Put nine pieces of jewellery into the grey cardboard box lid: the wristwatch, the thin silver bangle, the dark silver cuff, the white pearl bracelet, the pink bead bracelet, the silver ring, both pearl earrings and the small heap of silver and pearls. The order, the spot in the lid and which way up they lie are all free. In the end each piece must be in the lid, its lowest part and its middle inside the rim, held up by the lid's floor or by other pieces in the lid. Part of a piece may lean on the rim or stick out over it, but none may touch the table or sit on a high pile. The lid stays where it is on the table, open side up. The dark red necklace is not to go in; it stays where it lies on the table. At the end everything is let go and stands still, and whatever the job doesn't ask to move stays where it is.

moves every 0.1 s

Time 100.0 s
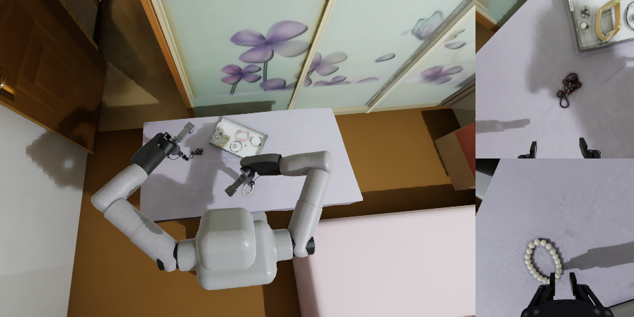C572 R511819320500600500438500578022e575704309 L421798355497599515580511442070e386703279

R500502496
R501501498
hold
hold
R500502498
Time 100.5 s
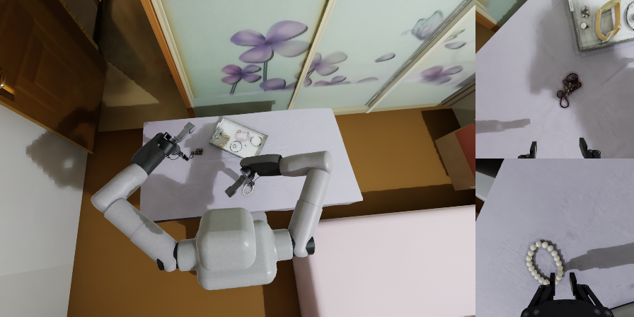C572 R511819319500600500438500578022e575705309 L421798355497599515580511442070e386703279

R500504497
R500508497
R500511498
R501509499
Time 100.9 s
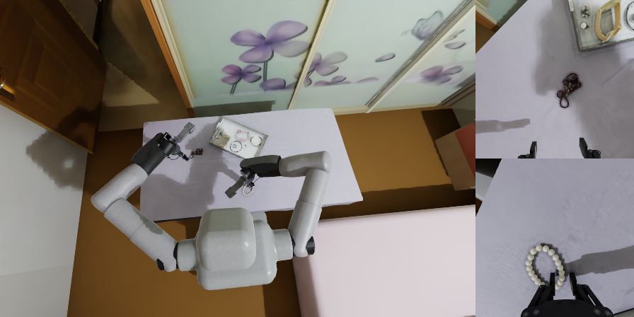C572 R511822318500600500438500578022e575706309 L421798355497599515580511442070e386703279

R500507500e503512500
R500505500500499500491e504512500
R500504499499500500491
R500502500499501500480
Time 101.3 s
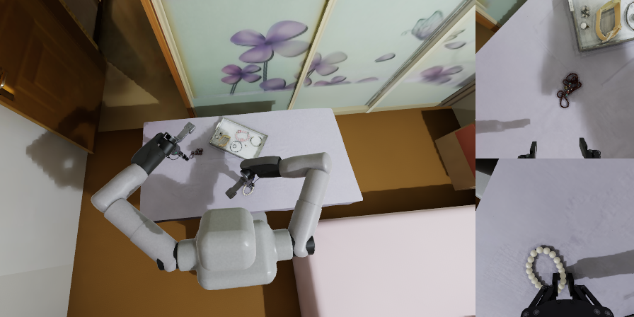C572 R511824318500600500437500578012e575709309 L421798355497599515580511442070e386703279

R499501500500500500485
R499500500500500500490
R499500500500500500490
R499500500500500500490
R500493500
R500486500
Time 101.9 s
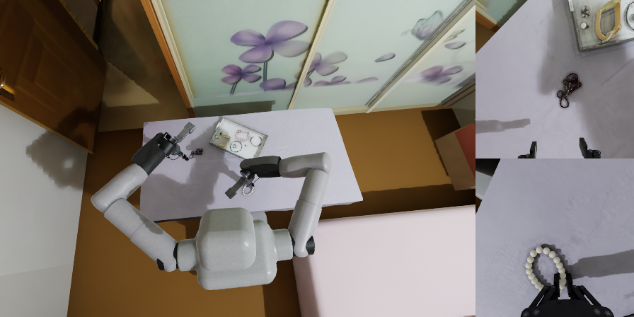C572 R511823318500600499437501578010e575709309 L421798355497599515580511442070e386703279

R500473501
R500464502
R499475504
R499490504e505499498
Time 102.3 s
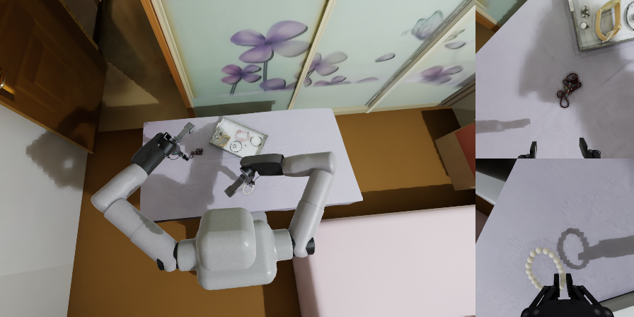C572 R511813318500600500437500578010e578703307 L421798355497599515580511442070e386703279

Re503504499
hold
hold
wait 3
R503494513500508500490
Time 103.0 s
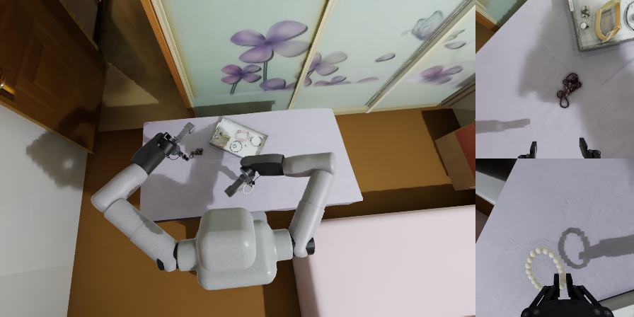C572 R511812318500600500438500578010e579704307 L421798355497599515580511442070e386703279

R505489527500515500490
R503491525501511500490
R503491525501511500490
R505489530500516500490
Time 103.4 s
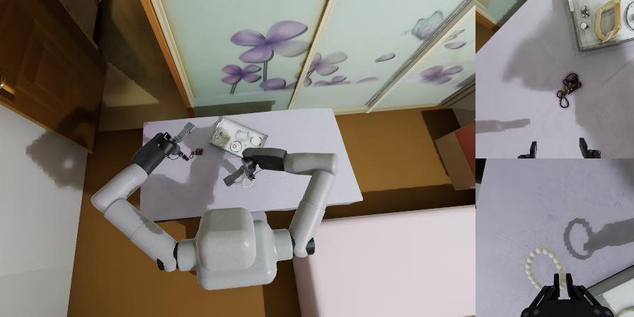C572 R513808328500600499455501589010e580704307 L421798355497599515580511442070e386703279

R504491525501512500490
R504492525501511500490
R505491530500515500490
R503493525501511501490
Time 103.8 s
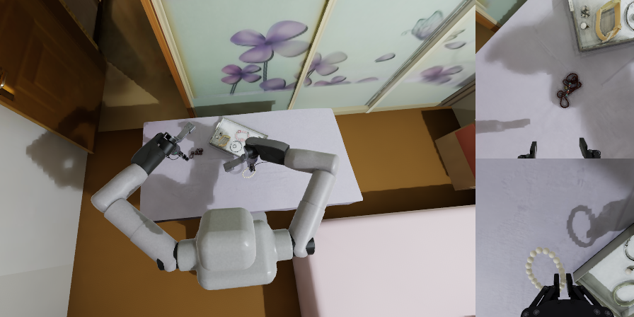C572 R515805339500600499472501596010e579704307 L421798355497599515580511442070e386703279

R503496524501511500490e499507501
R506496530500516500490
R503497524500511501490
R503500524500511500490
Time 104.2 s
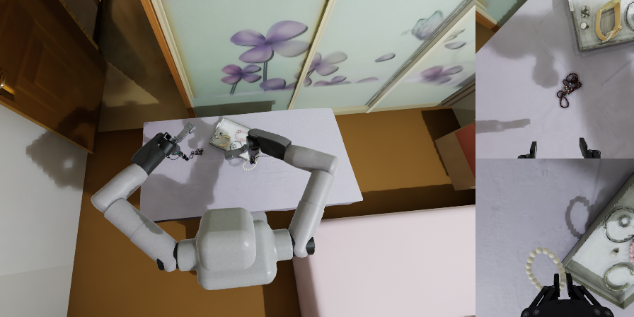C572 R517803347500600500487500599010e579706307 L421798355497599515580511442070e386703279

R504501530500515500490
R503500523500511500490
R503505522500512500490
R504510529500516500490
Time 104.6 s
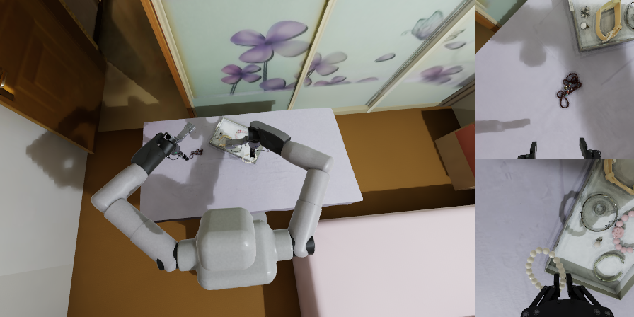C572 R518804357500600499505501600010e575708309 L421798355497599515580511442070e386703279

R504508522500511500490
R502515518500511500490
R502523521500515500490
R503518514500511500490
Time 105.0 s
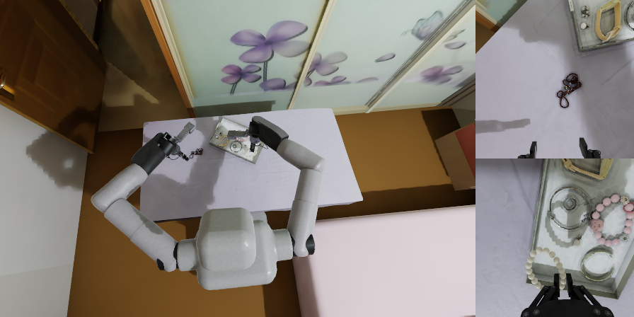C572 R520811367500600500526500596010e569715311 L421798355497599515580511442070e386703279

R501521507500509500490
R500527508500511500490
R500528504499507500490
R499523501
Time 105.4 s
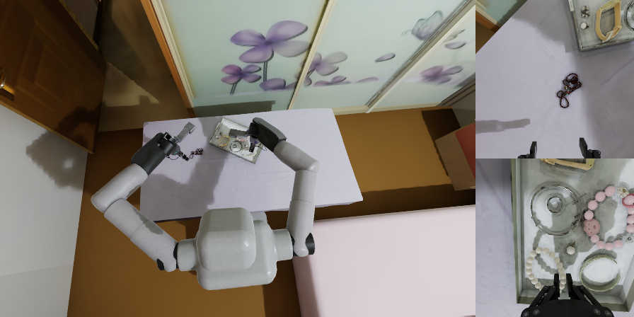C572 R521819370500600500537500593010e566722312 L421798355497599515580511442070e386703279

R499512500500500500514
R499504500500500500513
R499500501500500500510
hold
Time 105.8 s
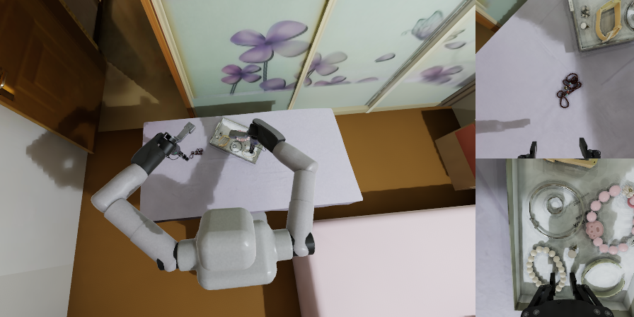C572 R520822370500600499537501593022e565723312 L421798355497599515580511442070e386703279

hold
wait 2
R500492500
R500484500
R500471502
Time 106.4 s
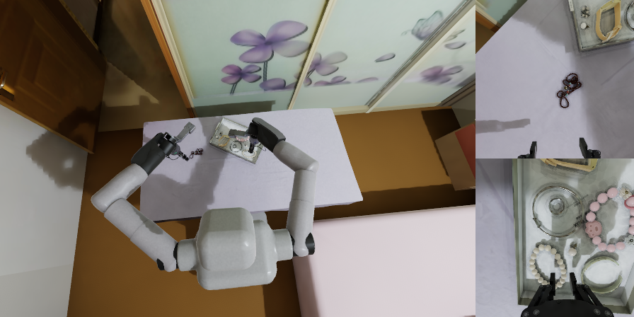C572 R520818369500600499537501593022e566721312 L421798355497599515580511442070e386703279

R501463502
R503455492501500500540
R506452480501500500540
R506450475501500501535
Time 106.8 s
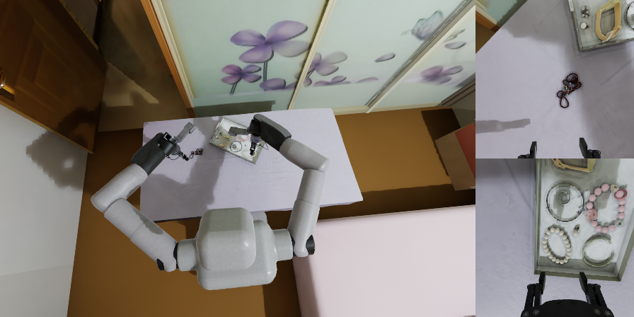C572 R521804365500600498537501593054e572712310 L421798355497599515580511442070e386703279

R506449476501500501516
R504468487501499500506e514475491
R501488497e504486497
R502499501
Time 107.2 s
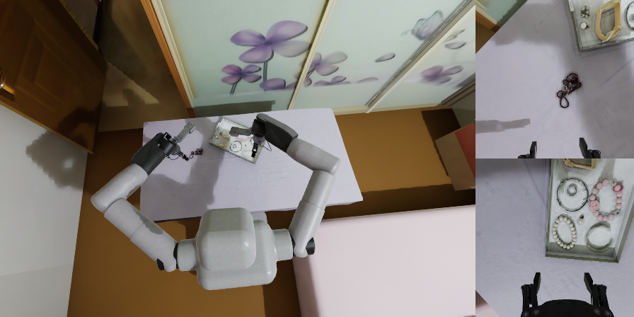C572 R523791359500600499537501593069e579704307 L421798355497599515580511442070e386703279

hold
hold
hold
hold
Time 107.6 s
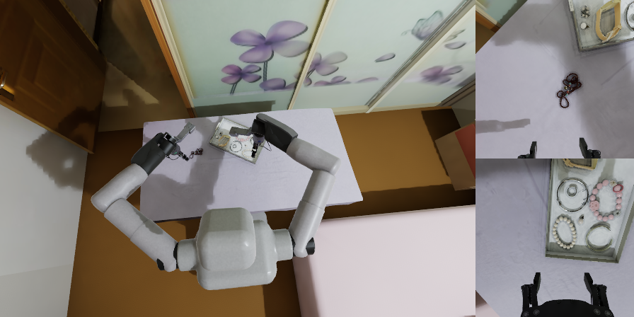C572 R523791359500600499537501593069e579704307 L421798355497599515580511442070e386703279

hold
hold
hold
hold
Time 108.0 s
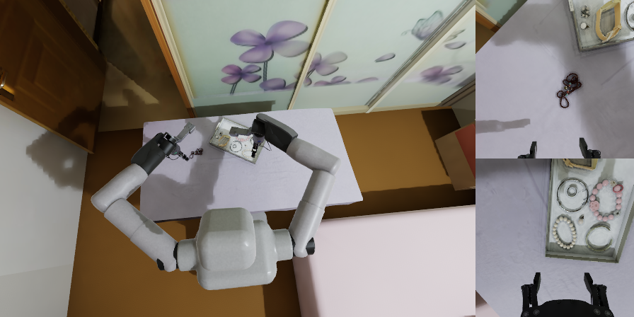C572 R523791359500600499536501593069e579704307 L421798355497599515580511442070e386703279

hold
hold
hold
hold
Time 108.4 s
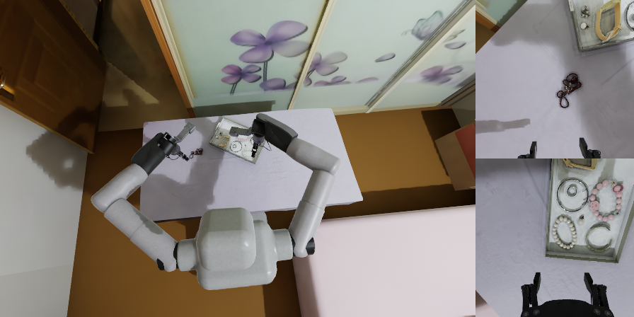C572 R523791359500600499536501593069e579704307 L421798355497599515580511442070e386703279

done
